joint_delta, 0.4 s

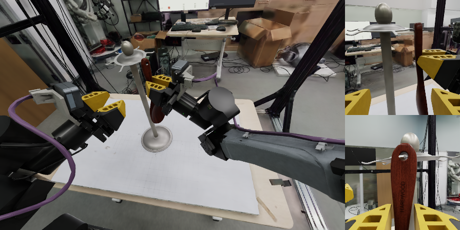R joints 45 114 74 65 -23 11, 356 128 343, 33 86 39, 94 -35 -1, 17. L joints -10 38 31 15 17 -2, 280 210 342, 88 -45 13, -46 -89 0, 54. Camera 54 6 555, 65 16 -74, 16 -98 -8

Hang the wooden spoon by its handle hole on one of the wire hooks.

R500500500501500500533 L500500500500500500501
